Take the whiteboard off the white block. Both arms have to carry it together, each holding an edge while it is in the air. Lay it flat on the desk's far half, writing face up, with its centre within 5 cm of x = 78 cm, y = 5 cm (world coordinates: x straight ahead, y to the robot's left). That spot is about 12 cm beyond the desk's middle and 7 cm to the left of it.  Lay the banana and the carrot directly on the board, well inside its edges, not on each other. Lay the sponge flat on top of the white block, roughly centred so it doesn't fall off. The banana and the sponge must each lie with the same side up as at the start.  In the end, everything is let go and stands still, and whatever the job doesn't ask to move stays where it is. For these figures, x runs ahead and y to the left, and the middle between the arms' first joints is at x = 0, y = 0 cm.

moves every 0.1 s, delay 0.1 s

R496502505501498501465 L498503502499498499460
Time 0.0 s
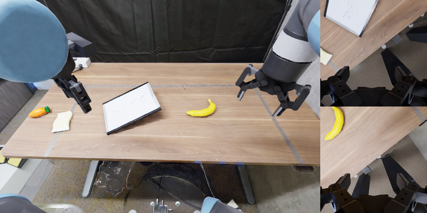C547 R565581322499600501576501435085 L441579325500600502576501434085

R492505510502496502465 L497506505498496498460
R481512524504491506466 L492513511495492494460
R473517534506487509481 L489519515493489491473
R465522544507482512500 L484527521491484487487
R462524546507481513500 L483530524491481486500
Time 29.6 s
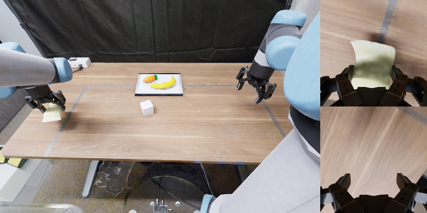C547 R588612366500600500544500410085 L376633367500600499598500521068

R501499498 L500498502
R501499498 L500498501
R501498499 L500498502
L500498501
hold
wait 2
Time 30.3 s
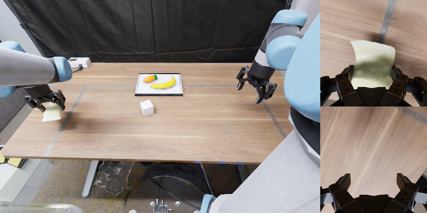C547 R588612366500600500544500410085 L376632367500600500598500521068

hold
L507500501
L514500502
L533499505
L546499507
L559498509
L562498510
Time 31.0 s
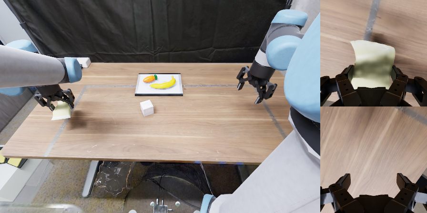C547 R588612366500600500544500410085 L388632369500600499598500521068

L565498510
L564499510
L564499509
L564498509
L564498509
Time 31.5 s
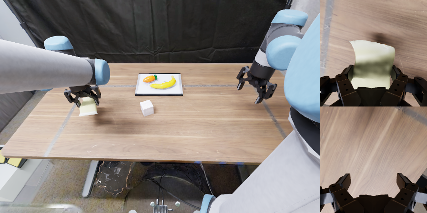C547 R588612366500600500544500410085 L417631374500600500598500521068

L564499509
L564498510
L564499510
L564499510
L564500510
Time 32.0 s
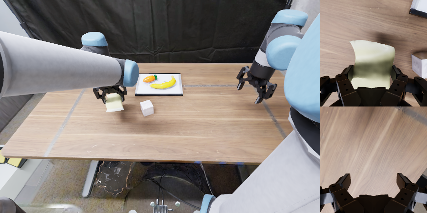C547 R588612366500600500544500410085 L446630378500600500598500521068

L564499510
L564499510
L556501509
L548502508
L529513505
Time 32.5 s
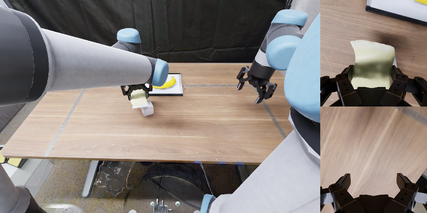C547 R588612366500600500544500410085 L474629382500600500598500521068

L516523502
L505527500
L502523499
L501515499
L500510499
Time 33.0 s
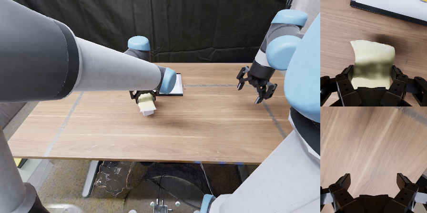C547 R588612366500600500544500410085 L480636383500600500598500521068

L500505499500500500518
L500504499500500500518
L500503499500500501518
L500502499500500501513
L500502499
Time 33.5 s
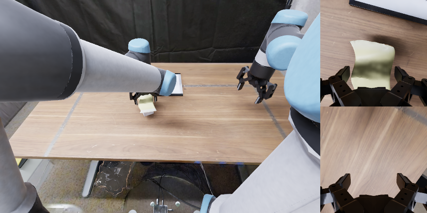C547 R588612366500600500544500410085 L480639383500600500598500521084

hold
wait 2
L500493500
L500485500
L495468499
L489456498
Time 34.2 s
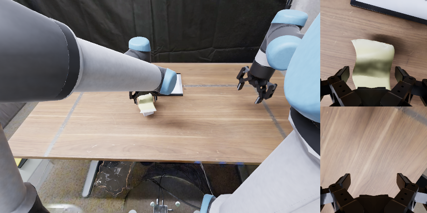C547 R588612366500600500544500410085 L480636383499600500598501521085

L469457494
L453466490
L436475486
L431476485
L431479485
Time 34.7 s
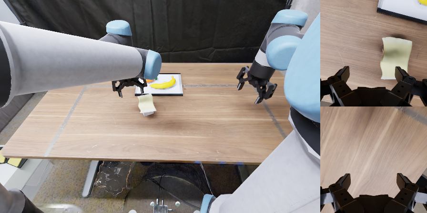C547 R588612366500600500544500410085 L462621379500600500598500521085

L436481485
L453486488
L468490492
L486495496
L493497498
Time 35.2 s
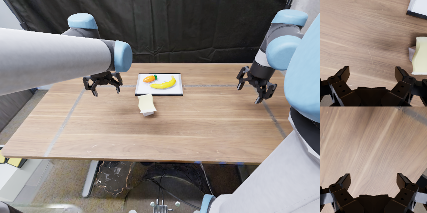C547 R588612366500600500544500410085 L440615374500600500598500521085

L498498499
L499498500
L499498500
L499498500
hold
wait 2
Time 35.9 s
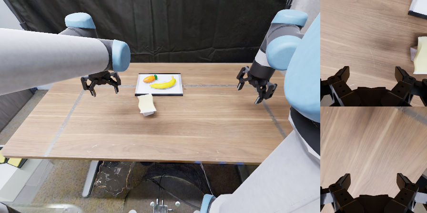C547 R588612366500600500544500410085 L439614373500600500598500521085

hold
hold
hold
hold
hold
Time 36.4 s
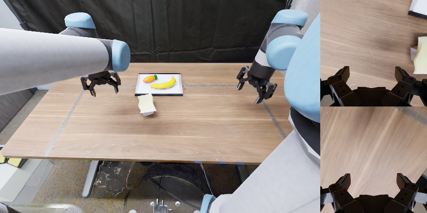C547 R588612366500600500544500410085 L439614373500600500598500521085

hold
hold
hold
hold
hold
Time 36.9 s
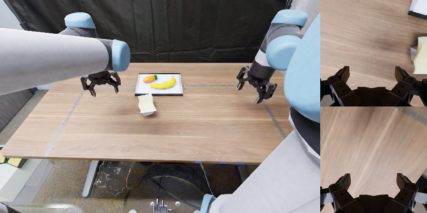C547 R588612366500600500544500410085 L439614373500600500598500521085

done
